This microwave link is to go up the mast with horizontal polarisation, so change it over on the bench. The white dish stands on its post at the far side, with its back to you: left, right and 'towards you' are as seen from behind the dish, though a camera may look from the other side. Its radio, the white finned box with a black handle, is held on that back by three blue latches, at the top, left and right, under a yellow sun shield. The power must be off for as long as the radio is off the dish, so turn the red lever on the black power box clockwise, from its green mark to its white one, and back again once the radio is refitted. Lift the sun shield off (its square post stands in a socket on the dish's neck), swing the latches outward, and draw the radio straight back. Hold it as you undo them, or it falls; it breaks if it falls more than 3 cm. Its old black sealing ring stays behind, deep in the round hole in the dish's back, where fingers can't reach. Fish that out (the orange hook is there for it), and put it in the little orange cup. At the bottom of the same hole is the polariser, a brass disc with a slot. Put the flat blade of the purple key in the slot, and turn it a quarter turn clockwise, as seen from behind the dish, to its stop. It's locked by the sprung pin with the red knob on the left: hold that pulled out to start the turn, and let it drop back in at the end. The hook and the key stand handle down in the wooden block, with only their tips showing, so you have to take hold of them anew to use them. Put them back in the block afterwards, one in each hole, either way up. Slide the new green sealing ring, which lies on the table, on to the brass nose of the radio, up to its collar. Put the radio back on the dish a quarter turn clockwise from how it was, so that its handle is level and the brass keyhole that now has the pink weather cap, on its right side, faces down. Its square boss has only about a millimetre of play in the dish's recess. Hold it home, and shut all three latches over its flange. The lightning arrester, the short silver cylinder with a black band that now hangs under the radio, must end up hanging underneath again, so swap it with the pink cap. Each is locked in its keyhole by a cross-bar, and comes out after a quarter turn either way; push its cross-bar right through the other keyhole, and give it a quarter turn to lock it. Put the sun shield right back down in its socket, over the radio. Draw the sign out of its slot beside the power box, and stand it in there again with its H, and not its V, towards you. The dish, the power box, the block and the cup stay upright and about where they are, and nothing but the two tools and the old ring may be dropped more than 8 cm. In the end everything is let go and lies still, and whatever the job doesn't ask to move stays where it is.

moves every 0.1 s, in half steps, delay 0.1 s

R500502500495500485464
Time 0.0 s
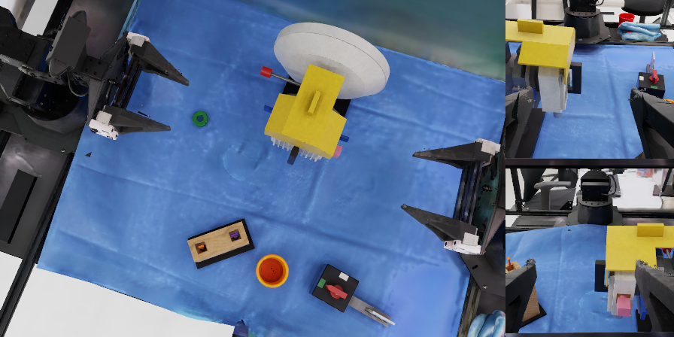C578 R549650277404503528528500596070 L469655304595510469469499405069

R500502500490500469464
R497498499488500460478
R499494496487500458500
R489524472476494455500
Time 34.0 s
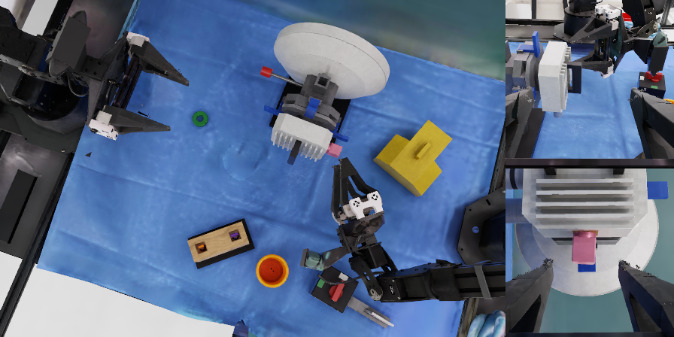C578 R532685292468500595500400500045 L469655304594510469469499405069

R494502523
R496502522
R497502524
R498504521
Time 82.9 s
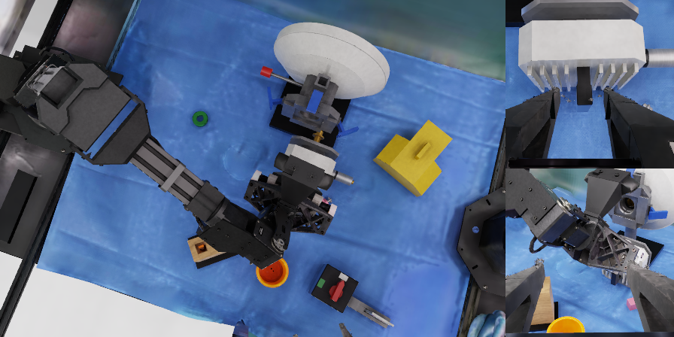C578 R518658227478509597597500522058 L518701286534571562590496456031

L483448466515546493500
L478468469522566491500
L477484472527578492500
L477488472529582493500
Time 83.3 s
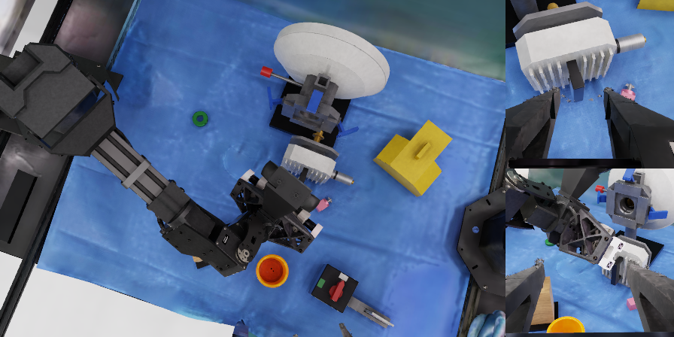C578 R518658227478509597597500522058 L515693280558562553569498427031

L477488472527582494500
L474490470525582494500
L472490469524582497500
L469492468526584496500
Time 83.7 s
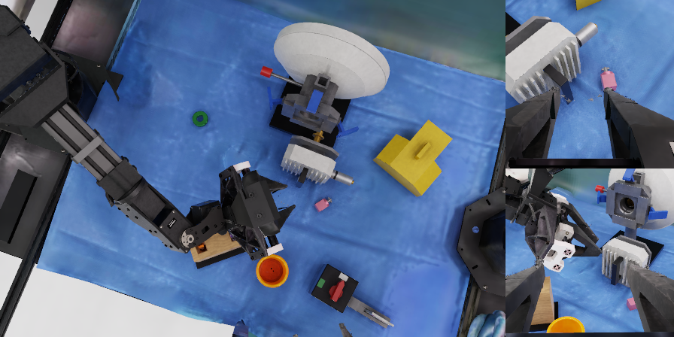C578 R518658227478509597597500522058 L511689275580554526525509404031

L466492465527584498500
L465494467527584498500
L465496469527582498500
L464498473529582497500
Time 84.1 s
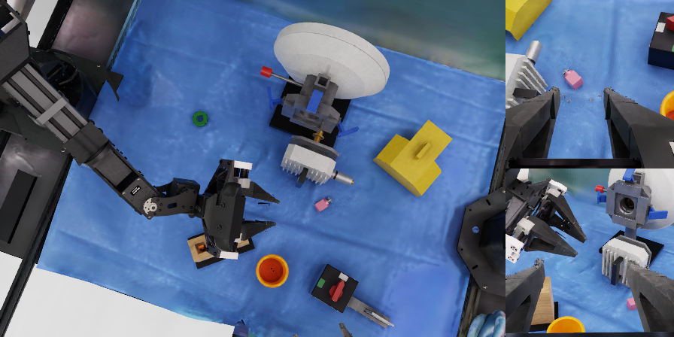C578 R518658227478509597597500522058 L504685267586550487473523407031

L462500472535582498500
L458502471539584498500
L456506472542582500500
L454510474546580500500
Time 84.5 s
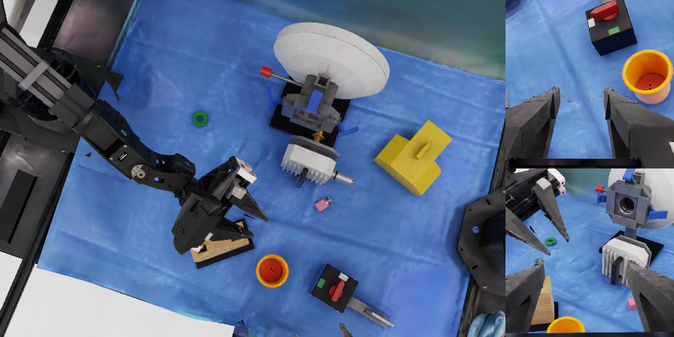C578 R518658227478509597597500522058 L496682261572554456432542440031

L455512476549578502500
L460508479550576499500
L463508482554574498500
L464512484554570498500
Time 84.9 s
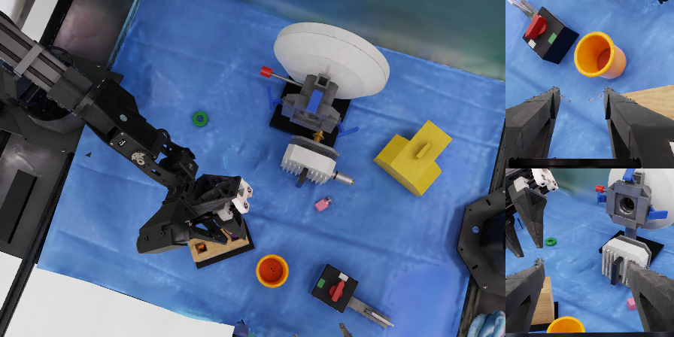C578 R518658227478509597597500522058 L487683256547569445416554496031

L465518488558568499500
L465526488561566502500
L462526487564564503500
L465530488564562503500
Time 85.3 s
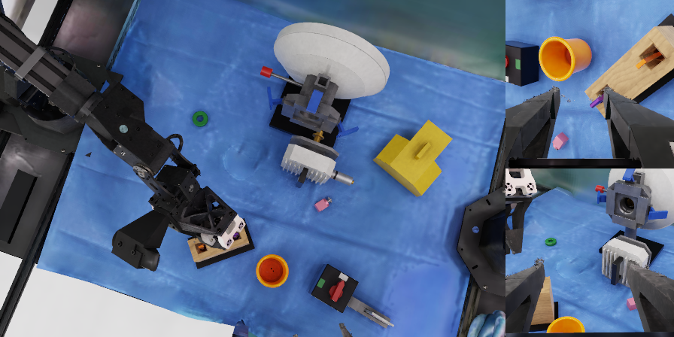C578 R518658227478509597597500522058 L479684256527587459427546550031

L468530491566560503500
L469530493566558503500
L466528492568554502500
L469528493569552499500
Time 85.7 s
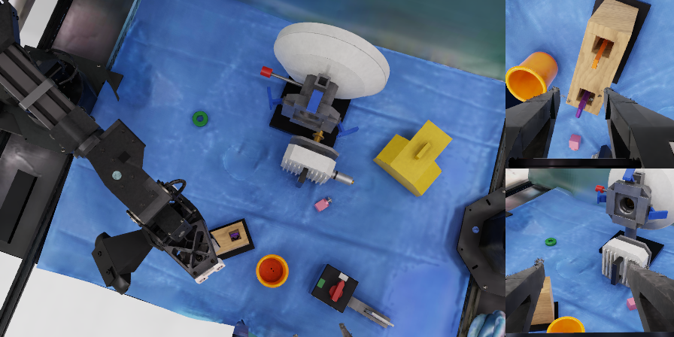C578 R518658227478509597597500522058 L473688256517598490453517586031

L481522491544532501500
L494514494520514502500
L503512497505502503500
L505512496
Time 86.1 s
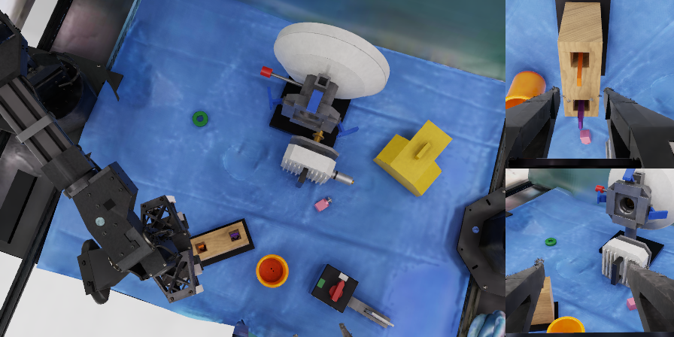C578 R518658227478509597597500522058 L470689255518598505467501594031

L505512496
L503512497
L503508497
L501506497
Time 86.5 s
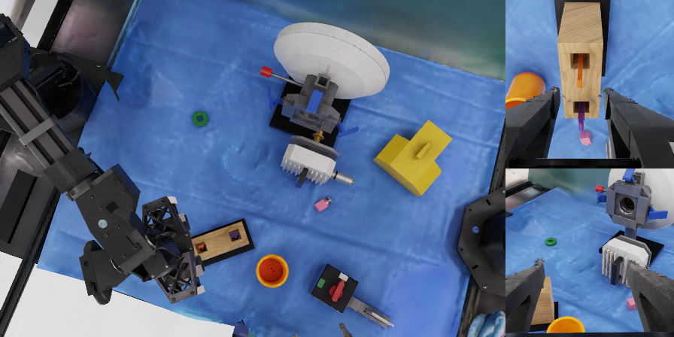C578 R518658227478509597597500522058 L470690254517598506467500594031

hold
hold
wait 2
L501496496492460502500
L500492492484422503500
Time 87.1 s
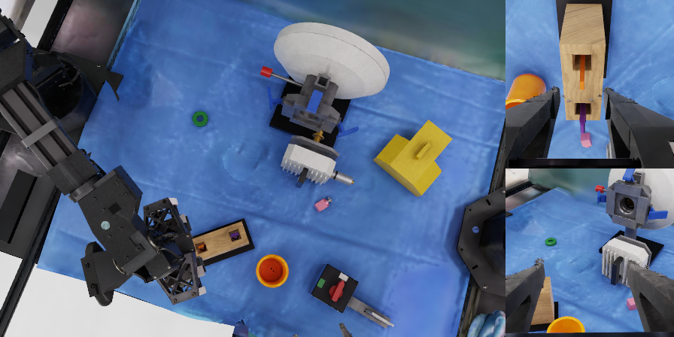C578 R518658227478509597597500522058 L470690254516599505460501592031

L501488489480398504500
L501486489478394505500
L501484489481394506500
L500484487481394508500
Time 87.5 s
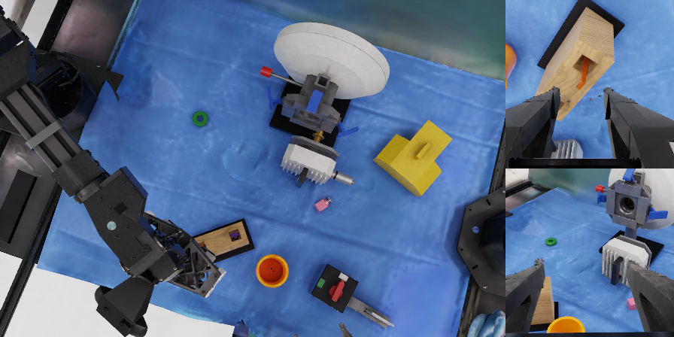C578 R518658227478509597597500523058 L470688252511599502412509546031

L503488491484394509500
L506488494485394511500
L509496503489392512500
L512502505492392513500
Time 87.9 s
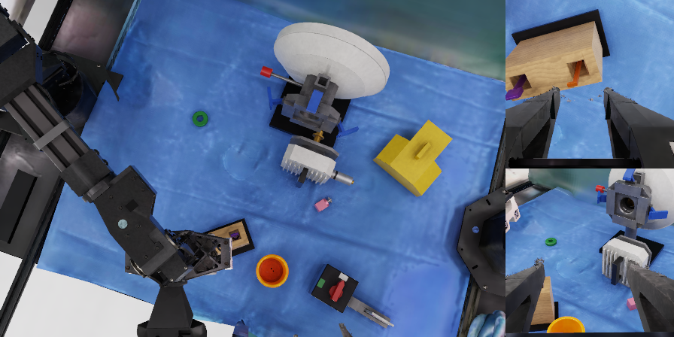C578 R518658227478509597597500523058 L471687251505600499401505487031

L511506507494394514500
L509506510497394516500
L507506510498394515500
L509506510501394516500
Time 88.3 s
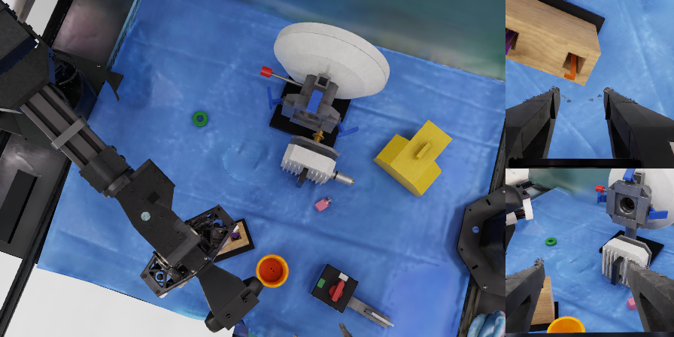C578 R518658227478509597597500523058 L472688253497600498433496426031

L509506510503394518500
L509508510505394517500
L508506512507394517500
L508508512510396518500
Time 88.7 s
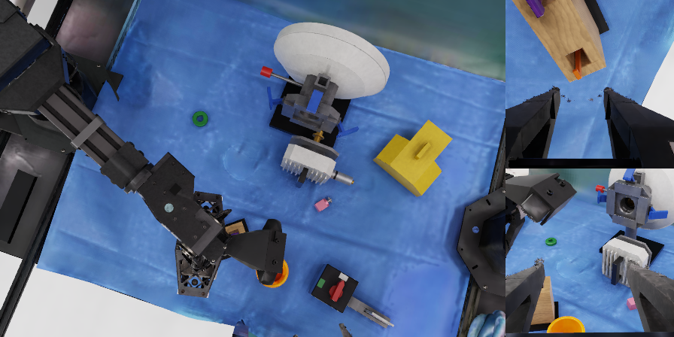C578 R518658227477509597597500523058 L474690255487599495505496400031

L506502506505434511500
L503500503504472505500
hold
hold
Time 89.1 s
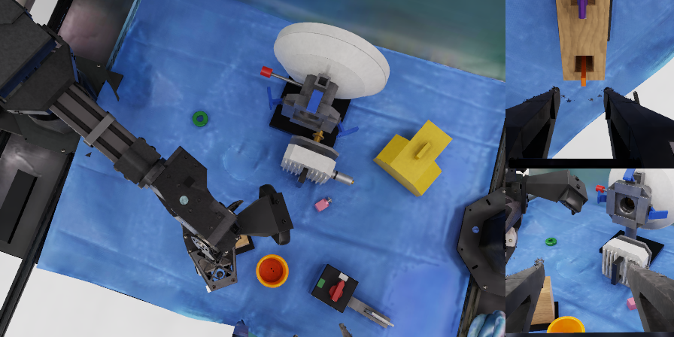C578 R518658227477509597597500523058 L475691256483598494533500406031

hold
hold
L495514497
L495528497
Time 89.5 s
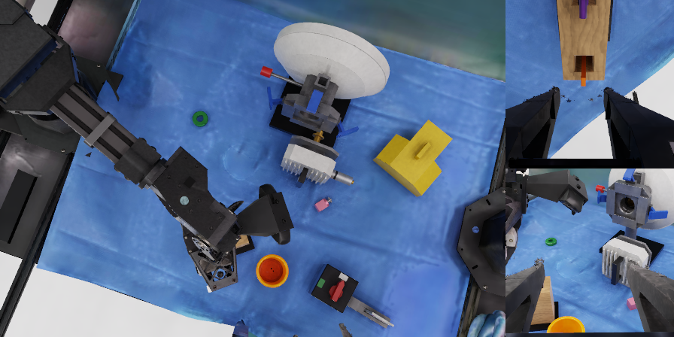C578 R518658227477509597597500523058 L475691256484598494534500406031

L491538499
L487538500
L487534500
L488528502
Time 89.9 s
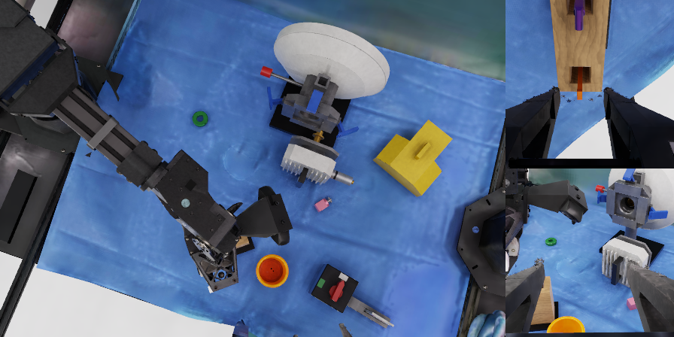C578 R518658227477509597597500523058 L475696255485599493534499406031

L488526502
L488526502
L487526500
L488524502
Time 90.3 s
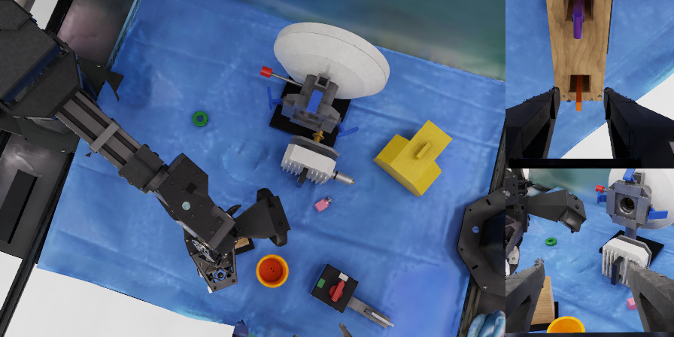C578 R518658227477509597597500523058 L475699255485599493534499406031

L488518502
L490512503
L490508503
L490508503
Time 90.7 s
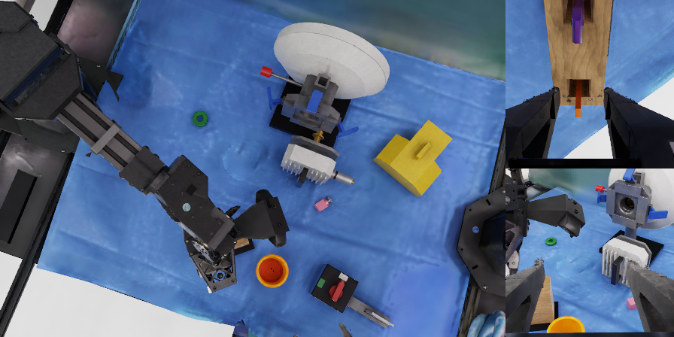C578 R518658227477509597597500523058 L474700255485599493534499406031

L492508502
L492506500
L494504502
hold
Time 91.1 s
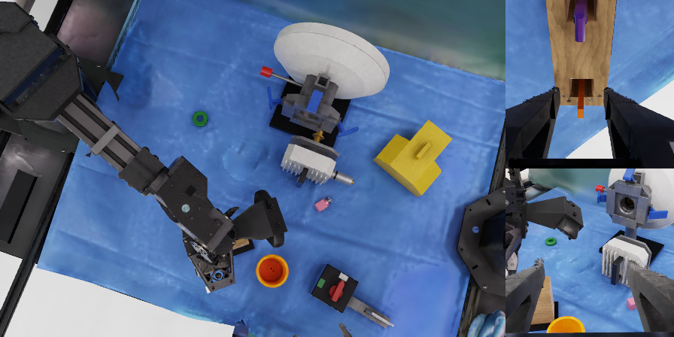C578 R518658227477509597597500523058 L473701255484599494534500406031

hold
hold
hold
R500500500500500500478 L500500500500500500470
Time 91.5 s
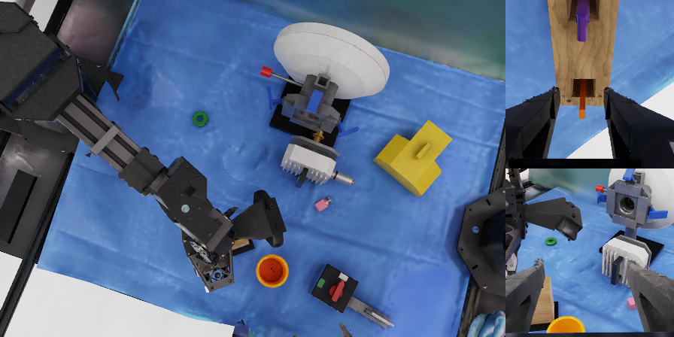C578 R518658227477509597597500523058 L473701255484598494534500406031

R500502500502500499478 L501498497499500498470
R500500500500500500488 L500500500500500500484
hold
hold
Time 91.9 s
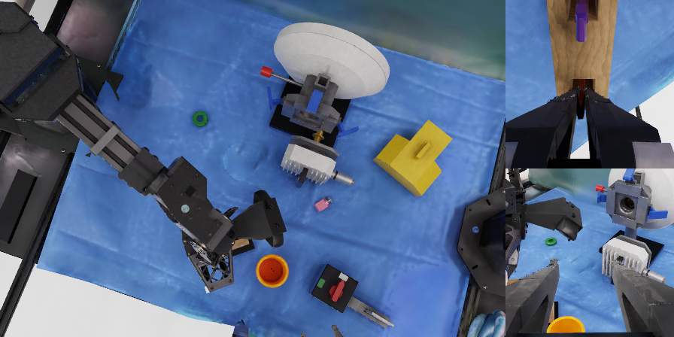C578 R518658227477509597597500523037 L473701255484599494534500406003

hold
L500472500
L498446501
L504422499
L503410497
L505410496
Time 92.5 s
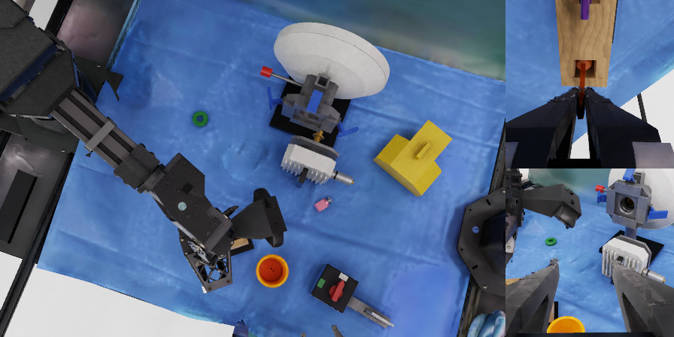C578 R518658227478509597597500523037 L472692255482598495533502406003

L505410496
L506402498
L506390498496500495498
L508400512475520495498
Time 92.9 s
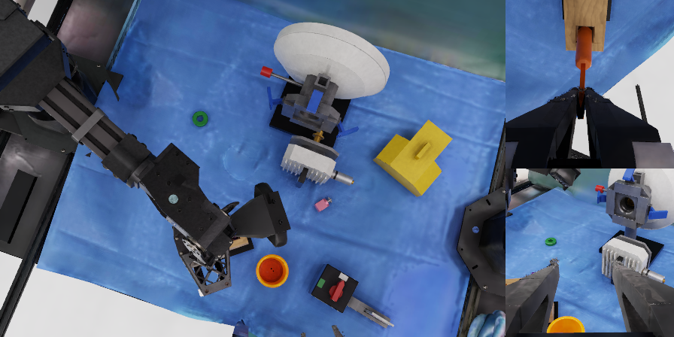C578 R518658227478509597597500522037 L473678255482598495533502406003

L513418527457542497498
L523430541442552489498
L524442551438554484498
L523446547435552474498
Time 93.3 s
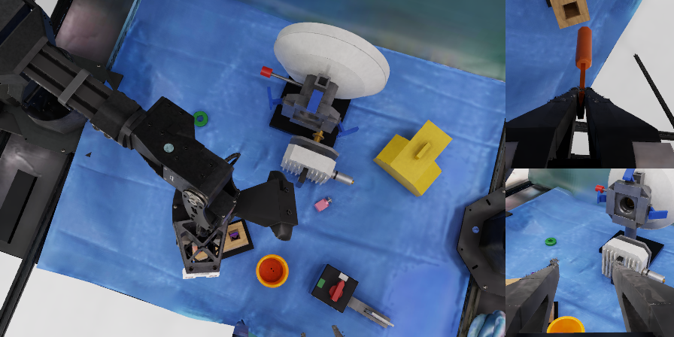C578 R518658227478509597597500522037 L474666259481595476504476403003

L523446545435550468498
L530450543437546459498
L537456545439542452498
L550466539443538444498
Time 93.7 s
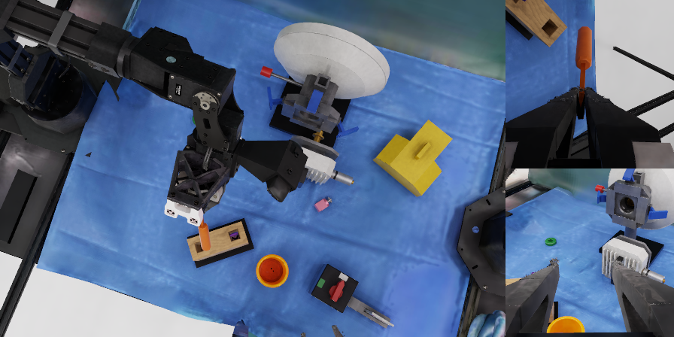C578 R518658227478509597597500522037 L479657269488581443459444428003

L561474535445534438498
R493504531 L570486529448530433498
R486508561 L574494523451528431498
R481504588 L581502517457524428498
